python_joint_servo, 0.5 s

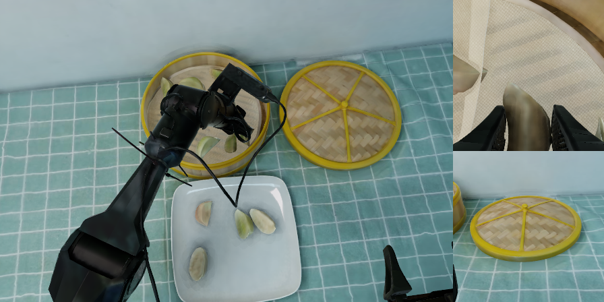R joints -1 -1 3 -9 16 10, 181 -295 168, 97 -2 -22, -2 -100 -1, 99. L joints -31 150 -137 -11 53 19, 512 -53 41, 34 -33 -88, -72 -70 -2, 28. Camera 149 8 773, 36 -5 -93, -14 -99 0
right.servo_j([-0.018, -0.022, 0.051, -0.159, 0.271, 0.177])
right.gripper.move(0.099)
left.servo_j([-0.542, 2.610, -2.393, -0.188, 0.922, 0.331])
left.gripper.move(0.028)

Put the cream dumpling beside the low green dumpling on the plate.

left.servo_j([-0.541, 2.606, -2.438, -0.181, 0.969, 0.321])
left.gripper.move(0.024)
